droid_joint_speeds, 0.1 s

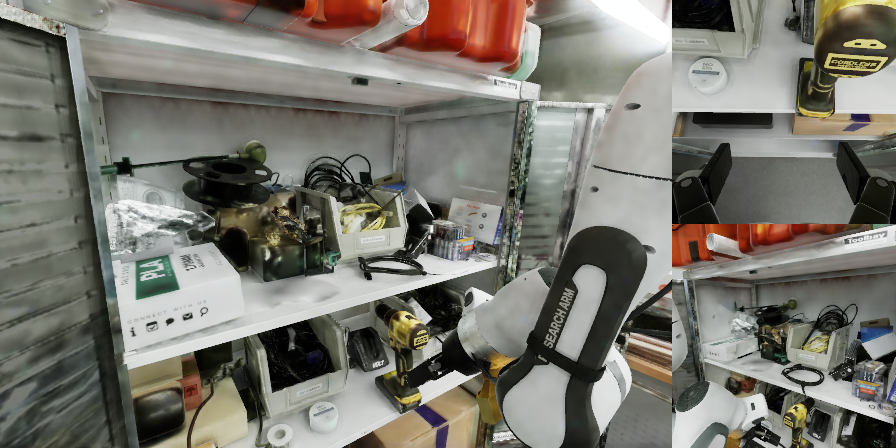R joints 8 24 -8 -147 -7 211 4, 578 28 -154, 63 5 -78, 7 -100 0, 83. Camera 162 448 275, 86 -45 -22, -46 -89 1

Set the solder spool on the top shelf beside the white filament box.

[-0.04, 0.08, 0.10, 0.07, -0.15, -0.02, 0.00, 0.06]
